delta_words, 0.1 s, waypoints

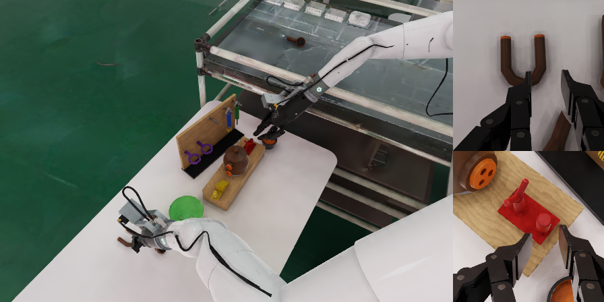R 115 825 700, -63 77 -10, -15 1 99, 24. L -265 869 357, -53 77 34, 55 1 83, 24. Camera 928, 0 79 61, 100 0 0

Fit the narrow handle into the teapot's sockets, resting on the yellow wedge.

R right 0 cw 1 open 2 L left 4 down 2 near 1 ccw 1 open 1
